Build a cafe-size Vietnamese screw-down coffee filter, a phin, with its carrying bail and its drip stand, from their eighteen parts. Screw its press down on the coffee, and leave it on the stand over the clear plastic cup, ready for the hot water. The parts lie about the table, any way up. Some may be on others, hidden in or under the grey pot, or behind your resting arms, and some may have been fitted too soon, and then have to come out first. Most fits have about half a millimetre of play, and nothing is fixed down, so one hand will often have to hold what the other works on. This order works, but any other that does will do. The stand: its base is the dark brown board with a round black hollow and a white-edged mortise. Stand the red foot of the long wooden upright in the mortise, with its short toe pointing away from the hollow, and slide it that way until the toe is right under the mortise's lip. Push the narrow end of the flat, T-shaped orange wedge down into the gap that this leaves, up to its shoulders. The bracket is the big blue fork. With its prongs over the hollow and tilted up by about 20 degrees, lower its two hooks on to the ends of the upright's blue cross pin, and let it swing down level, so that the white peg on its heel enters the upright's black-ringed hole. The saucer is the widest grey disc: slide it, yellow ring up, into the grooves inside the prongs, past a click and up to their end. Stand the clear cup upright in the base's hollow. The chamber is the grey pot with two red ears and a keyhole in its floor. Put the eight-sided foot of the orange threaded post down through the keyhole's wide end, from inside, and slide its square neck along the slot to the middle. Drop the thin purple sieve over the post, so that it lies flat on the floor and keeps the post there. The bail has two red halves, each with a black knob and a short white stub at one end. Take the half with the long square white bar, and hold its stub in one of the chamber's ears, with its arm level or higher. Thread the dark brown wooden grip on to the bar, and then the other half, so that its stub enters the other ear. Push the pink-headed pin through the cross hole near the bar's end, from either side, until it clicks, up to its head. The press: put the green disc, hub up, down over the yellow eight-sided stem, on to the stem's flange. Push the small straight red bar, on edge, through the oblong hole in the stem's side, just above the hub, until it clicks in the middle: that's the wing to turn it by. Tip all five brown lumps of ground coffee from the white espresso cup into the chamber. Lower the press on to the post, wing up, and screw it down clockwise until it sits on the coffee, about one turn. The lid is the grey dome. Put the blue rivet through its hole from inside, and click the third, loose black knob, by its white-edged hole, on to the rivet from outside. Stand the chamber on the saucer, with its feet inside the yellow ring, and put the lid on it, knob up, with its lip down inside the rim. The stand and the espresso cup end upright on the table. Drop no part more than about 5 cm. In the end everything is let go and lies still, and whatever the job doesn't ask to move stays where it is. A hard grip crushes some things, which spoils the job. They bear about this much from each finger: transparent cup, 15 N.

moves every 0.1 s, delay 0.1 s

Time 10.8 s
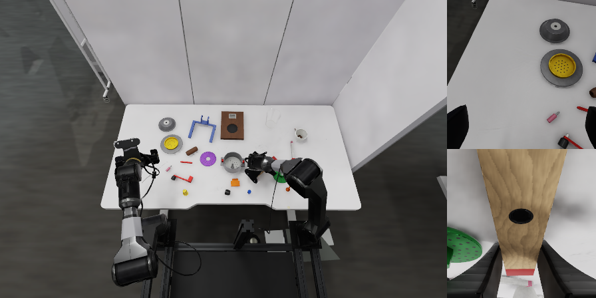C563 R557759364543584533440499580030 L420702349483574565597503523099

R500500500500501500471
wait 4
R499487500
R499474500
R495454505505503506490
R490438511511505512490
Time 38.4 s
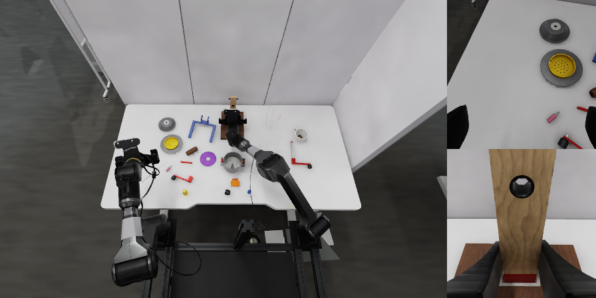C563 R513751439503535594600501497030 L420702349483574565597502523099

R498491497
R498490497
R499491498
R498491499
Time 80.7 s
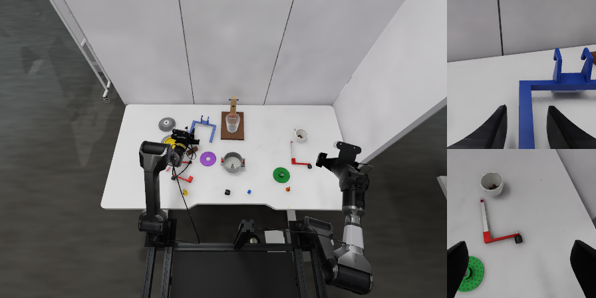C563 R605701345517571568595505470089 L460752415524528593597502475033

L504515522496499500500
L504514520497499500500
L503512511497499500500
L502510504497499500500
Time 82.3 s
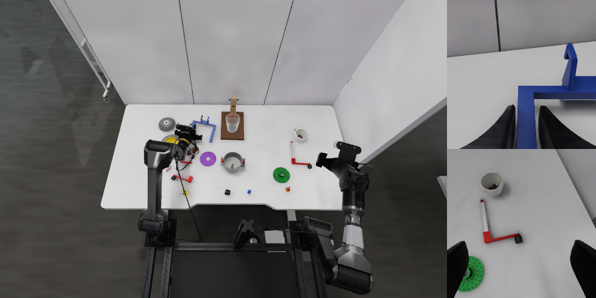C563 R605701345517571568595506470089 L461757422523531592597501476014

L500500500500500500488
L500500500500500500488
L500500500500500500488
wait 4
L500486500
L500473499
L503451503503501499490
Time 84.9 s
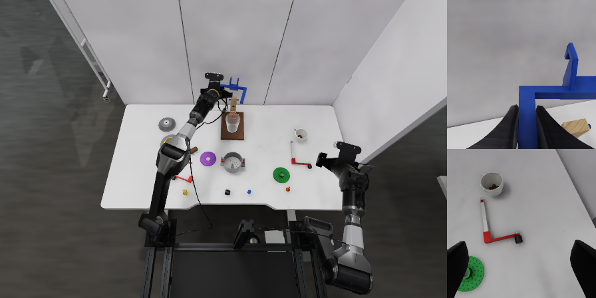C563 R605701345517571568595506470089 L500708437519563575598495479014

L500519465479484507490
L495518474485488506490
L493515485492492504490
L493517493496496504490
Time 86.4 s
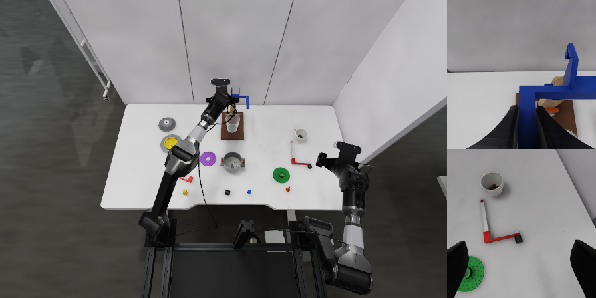C563 R605701345517571568595506470089 L502712428506575566600496494014

L495513498496500503490
L495513498496500503490
L495513498496500503490
L495513498496500503490
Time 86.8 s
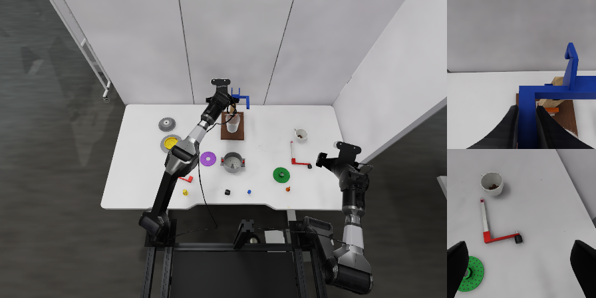C563 R605701345517571568595506470089 L502712428506575566600497494014

L496513498496500503490
L496513497496500503490
L496513497496499503490
L496513497496499502490
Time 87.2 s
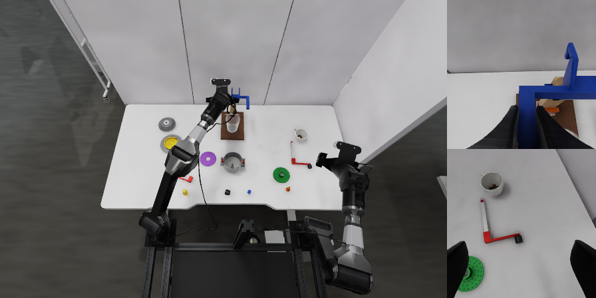C563 R605701345517571568595506470089 L502712428506574566600497493014

L496512498496499502490
L494518495495498504490
L493523493493498505490
L491528491491497506490
L489533489489497507490
L489532489490497506490
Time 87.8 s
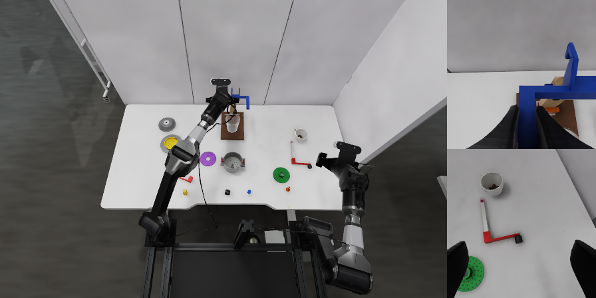C563 R605701345517571568595506470089 L502712428506575566600497494014

L489531490490497506490
L490530491490498506490
L491529492491498506490
L491530491491498507490
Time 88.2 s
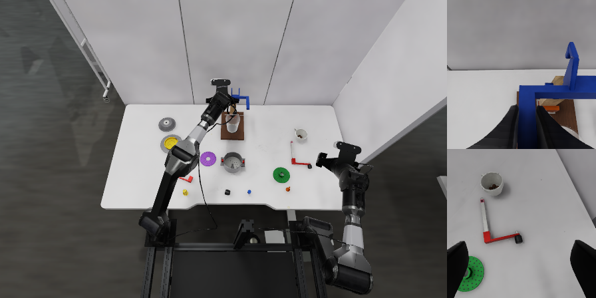C563 R605701345517571568595506470089 L501713427505575566600497495014

L491530491491498507490
L491530492491498506490
L491529492491498506490
L491529492491498506490
L491530492491498506490
L491530492491498506490
L491530492491498506490
L491529492491498506490
L491529492491498506490
L491529492491498506490
L491530492491498506490
L491531492490498506490
L491530492491498506490
L491527494491498505490
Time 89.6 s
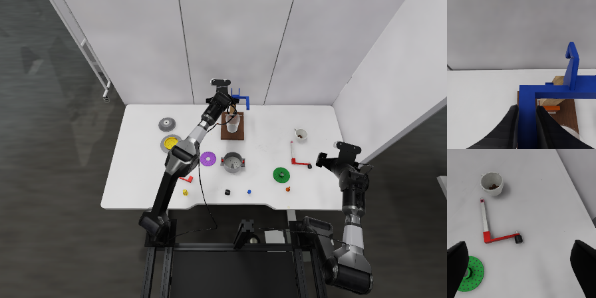C563 R605701345517571568595506470089 L501713427505575566600498495014

L491524496492499504490
L490530494489499505490
L488537492487499506490
L488536492488498506490
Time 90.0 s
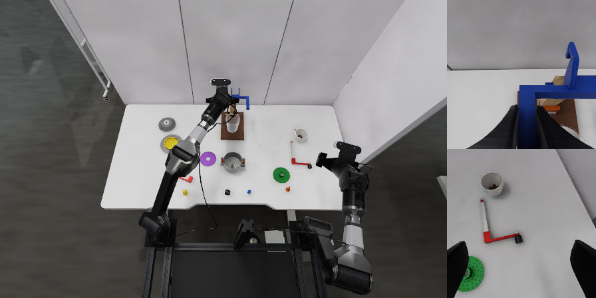C563 R605701345517571568595506470089 L501713427505576565600497495014

L488535492488498506490
L488535492489498507490
L488535492489498507490
L489535492489499506490
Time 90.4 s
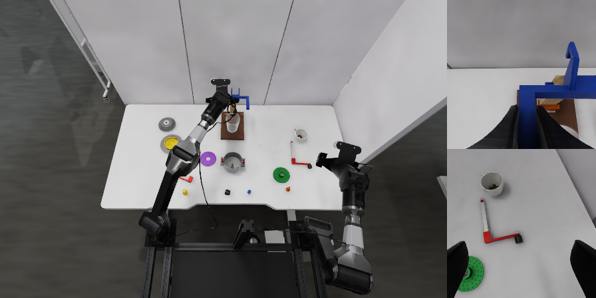C563 R605701345517571568595506470089 L501713427505576565600497495014

L489535492489499506490
L488535492489499507490
L488534493490498507490
L488534493490498506490
L489534493490498506490
L488534493490498506490
L488533493490498506490
L489534493490498506490
L488533493490498506490
L488533493490498506490
L489534493490498506490
L488534493490498506490
L488533493490498506490
L491520494494499506490
L494507495498499506490
L493508492497499506490
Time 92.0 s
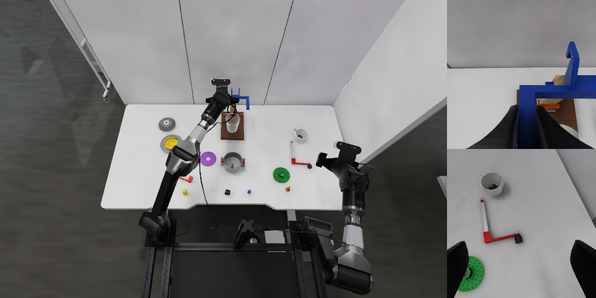C563 R605701345517571568595506470089 L501713427505576565600498495014

L491509490497499506490
L491512489496499504490
L495508491497499502490
L499494499502499498490
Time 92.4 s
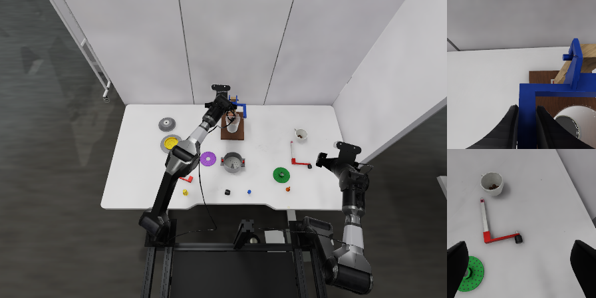C563 R605701345517571568595506470089 L498720423498581558600505495014

L498499502502499498490
L498504506501499498490
L499508508500499498490
L499507507
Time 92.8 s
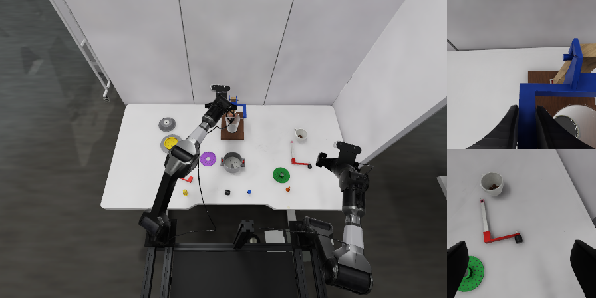C563 R605701345517571568595506470089 L498721424499581559600504496014

L499506505
L499505503
L499505502
L499505501
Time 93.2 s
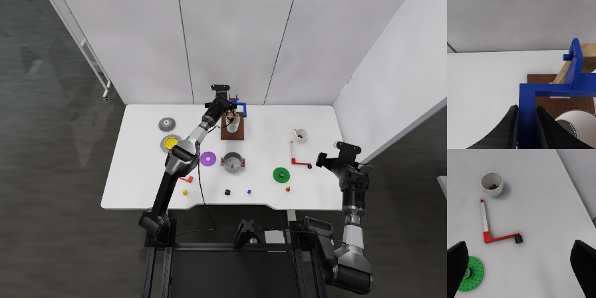C563 R605701345517571568595506470089 L499721425500580559600503496014

L499505501
L499505501
L499505501
L499505501
L499505501
L499504501
L499504501
L499504500
L499504500
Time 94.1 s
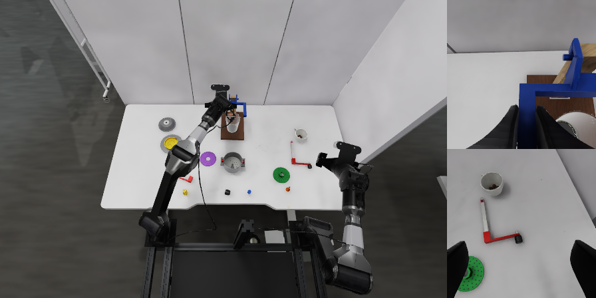C563 R605701345517571568595506470089 L499721425500580560600503496014

L499505500
L499504500
L499504500
L499504500
L499500500
L500496501
L500494501
L500492499
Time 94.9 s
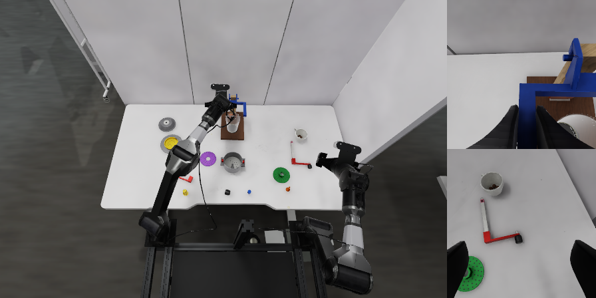C563 R605701345517571568595506470089 L499721426500581559600503496014

L500493499
L500494499
L500495499
L500495499
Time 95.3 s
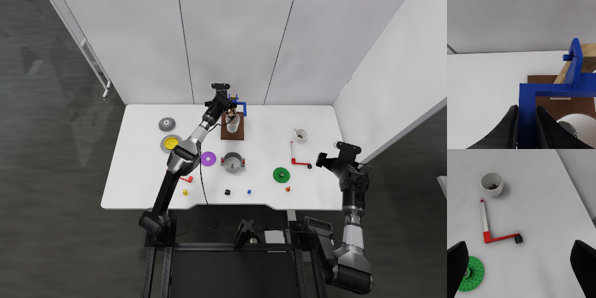C563 R605701345517571568595506470089 L499721426499581558600504496014

L500495499
L500495499
L500495499
L500495499
L500496499
L500496499
L500496500
L500496500
L500497500
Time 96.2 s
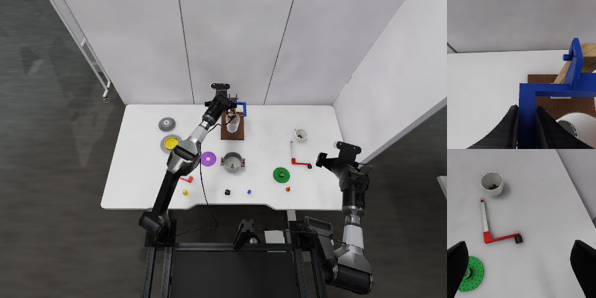C563 R605701345517571568595506470089 L499721425499582558600504496014

L500497501
L500497501
L501497501
L501497501
L501497501
L501498501
L501498502
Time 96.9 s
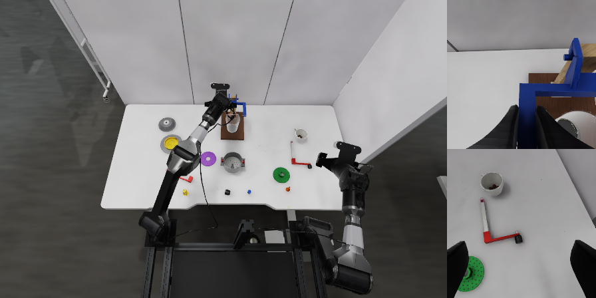C563 R605701345517571568595506470089 L498720425499582557600504496014

L501498502
L501498502
L501499501
hold
L503498501501500499490
L505497501502500498490
L506497502502500498490
L506498503
L505497503
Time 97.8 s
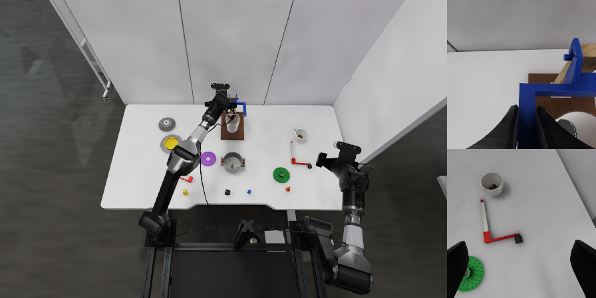C563 R605701345517571568595506470089 L499721425499582558600503497014

L504497501
L504497500
L504497500
L504497500
L504497500
L503497500
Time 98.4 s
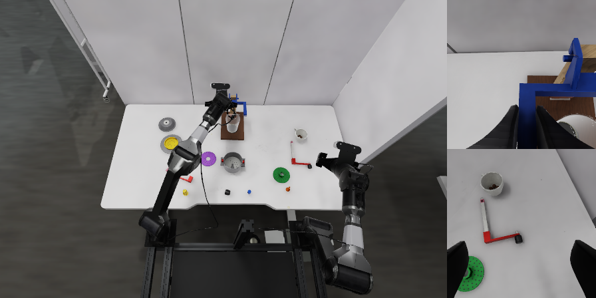C563 R605701345517571568595506470089 L499721426499581558600503497014

L503497500
L503497500
L502498500
L501498500
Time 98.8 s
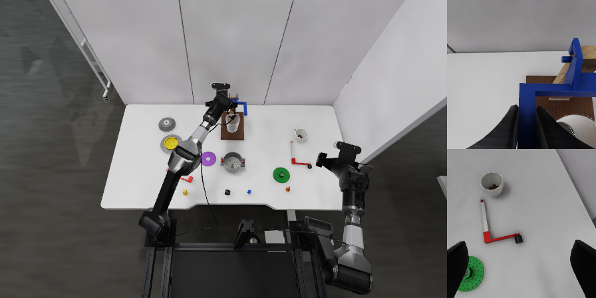C563 R605701345517571568595506470089 L499721426500581558600503497014

L500498500
L500498501
L500497501
L500496501
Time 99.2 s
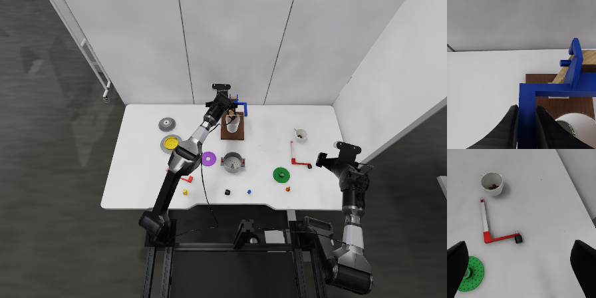C563 R605701345517571568595506470089 L500721425499582558600503497014

L500496501
L500496501
L500496501
L500496501
L500497501
L500498501
hold
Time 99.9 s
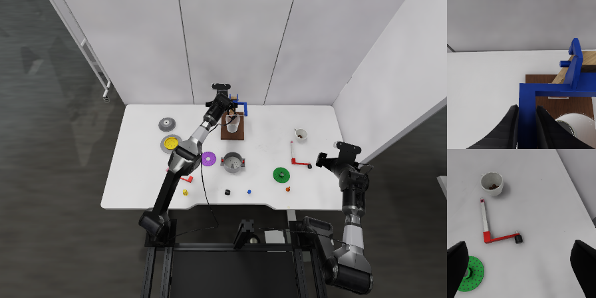C563 R605701345517571568595506470089 L500721426500581558600503497014

hold
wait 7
L500501499
L500501499501500500490
hold
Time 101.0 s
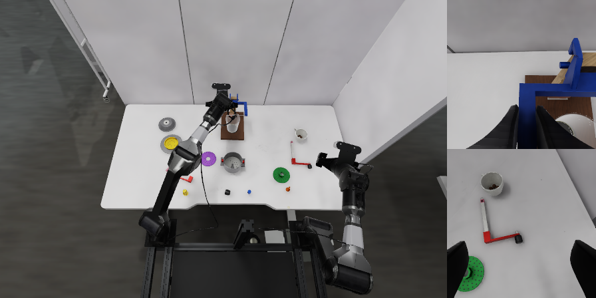C563 R605701345517571568595506470089 L500721425500581558600502497014

L501500500
L500502501
L498505501
L498506501
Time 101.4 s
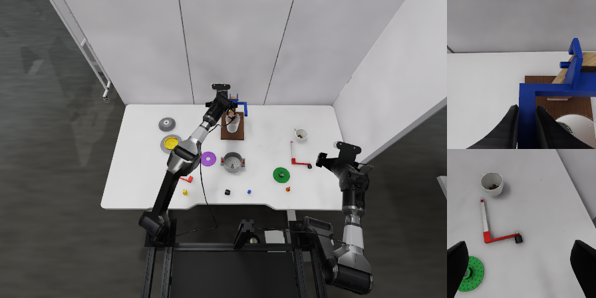C563 R605701345517571568595506470089 L500721426500581559600502497014

L499507501
L499507502499499500490
L498508502
L498510502
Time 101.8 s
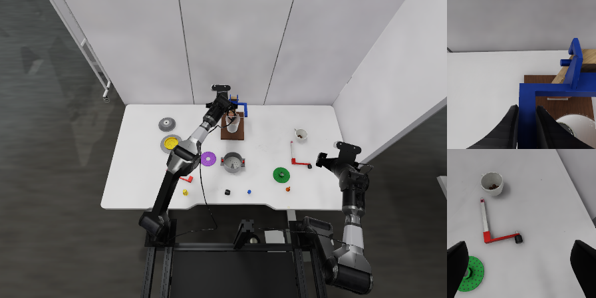C563 R605701345517571568595506470089 L500722426501581559600502497014

L497511501
L498512500
L497513500
L497513500
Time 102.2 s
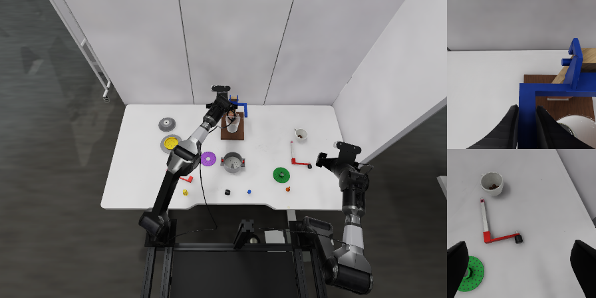C563 R605701345517571568595506470089 L500725426500581558600502497014

L497510500
L497504501
L497502501
L497501501
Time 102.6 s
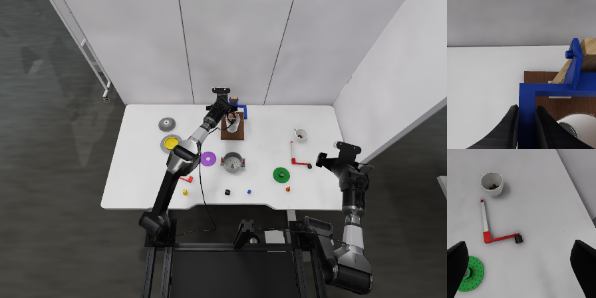C563 R605701345517571568595506470089 L500727426500581558600502497014

L497500501
L497501500
L497501501
L497501501
L497500501
L498500500
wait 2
L500503500504500500490
L501505500508500500490
L501506501511500500490
L501506502512500500490
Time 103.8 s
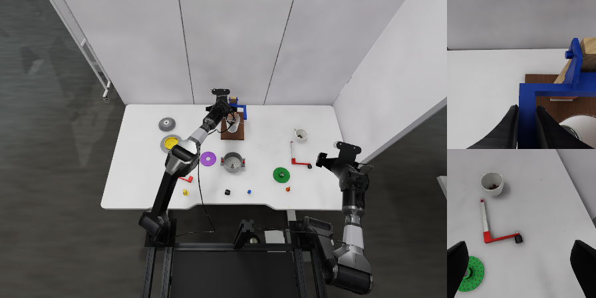C563 R605701345517571568595506470089 L499728426500577564600502497014

L501506502512500500490
L501507502512500500490
L501506502511499500490
L500506502511499500490
